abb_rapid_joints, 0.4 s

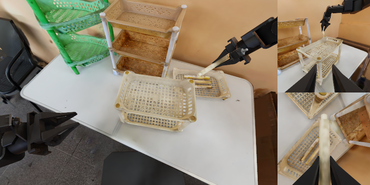R joints -65 53 70 -83 33 65 -42, 574 -291 207, 5 50 -87, 76 54 35, 17. L joints -33 -41 16 117 40 -57 1, 321 205 261, 44 -90 -4, -90 -44 0, 28. Torso joints 40. Base. Camera 219 26 586, 50 0 -87, 0 -100 0
T_ROB_R: MoveAbsJ [-65.0,53.2,70.5,-82.8,32.9,65.2,-42.1], vmax, fine, tool0;
T_ROB_R: g_MoveTo 17.4;
T_ROB_L: MoveAbsJ [-32.7,-41.2,16.4,117.5,40.3,-57.5,0.8], vmax, fine, tool0;
T_ROB_L: g_MoveTo 28.5;
Set_torso [40.0];
Set_base [0.0,0.0,0.0];

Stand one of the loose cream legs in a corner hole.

T_ROB_R: MoveAbsJ [-70.7,53.5,73.2,-93.4,38.7,63.0,-44.9], vmax, fine, tool0;
T_ROB_R: g_MoveTo 0.0;
T_ROB_L: g_MoveTo 29.0;
